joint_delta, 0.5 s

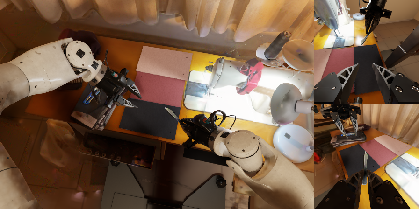R joints -80 -39 49 -124 44 39 0, 367 -24 73, 47 63 -61, 78 -62 -3, 9. L joints -14 -48 52 -74 -65 -22 -60, 426 148 96, -18 -68 -71, -97 26 0, 36. Camera 117 32 800, 39 5 -92, 11 -99 -1

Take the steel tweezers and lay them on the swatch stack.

R597478436553442496615491 L528462463543510478451499
